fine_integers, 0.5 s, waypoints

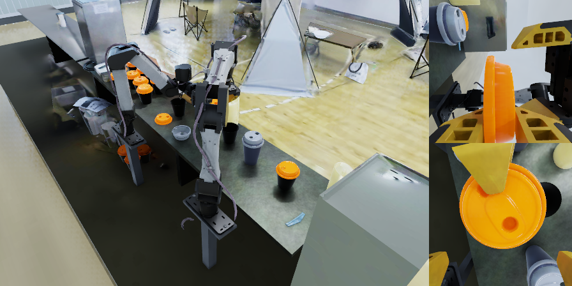R 242 -72 255, 3 29 -96, 98 -18 -3, 93. L 249 -4 225, -3 -100 0, -1 0 100, 20. Camera -426 -849 852, 51 60 -62, 77 -64 0
24198,-7209,25461,-22462,-18611,-3064,9320,24924,-442,22545,15743,-272,-137,1986

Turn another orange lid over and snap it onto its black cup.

24300,-6743,25348,-22560,-18678,-3040,9399,24997,-373,22409,15774,-99,-319,1805
